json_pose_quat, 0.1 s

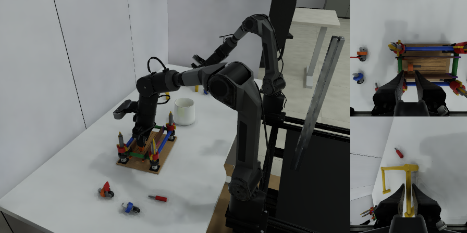R 417 -367 31, 62 39 -68, -42 -56 -71, 17. L 353 247 93, 18 2 -98, 11 -99 0, 26. Camera -31 842 643, 34 -77 -55, -91 -41 0
{"right": {"position": [0.417, -0.367, 0.031], "rotation": [0.324, -0.851, 0.338, -0.237], "gripper": 0.017}, "left": {"position": [0.353, 0.247, 0.093], "rotation": [0.007, -0.994, -0.053, -0.091], "gripper": 0.026}}

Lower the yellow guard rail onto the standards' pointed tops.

{"right": {"position": [0.416, -0.366, 0.030], "rotation": [0.322, -0.853, 0.339, -0.234], "gripper": 0.000}, "left": {"gripper": 0.028}}
